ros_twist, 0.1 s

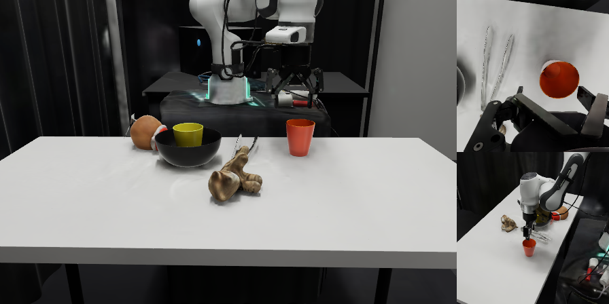R 421 196 129, 1 0 -100, -14 99 0, 85. Camera 1425 80 373, -94 -5 -34, -5 100 -1

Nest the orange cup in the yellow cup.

twist: {linear: {x: -0.013, y: 0.047, z: -0.010}, angular: {x: 0.00, y: 0.00, z: 0.00}}
gripper: {position: 0.085}
